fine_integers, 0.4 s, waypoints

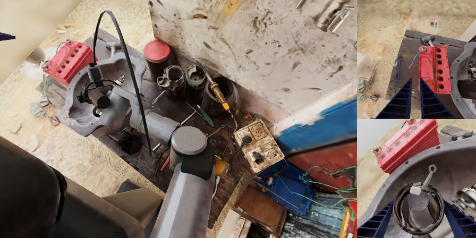R 347 315 163, 24 83 -51, 78 -48 -41, 89. L 345 559 348, 70 6 -71, 9 -100 0, 16. Camera 187 -172 778, 30 16 -94, 44 -90 -1
34715,31527,16284,-20419,-8598,-7895,8940,34487,55932,34819,-28730,-1293,-11850,1605

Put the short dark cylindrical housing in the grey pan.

33319,24894,22091,-20486,-8403,-7897,9034,34469,55939,34817,-28723,-1310,-11850,1715
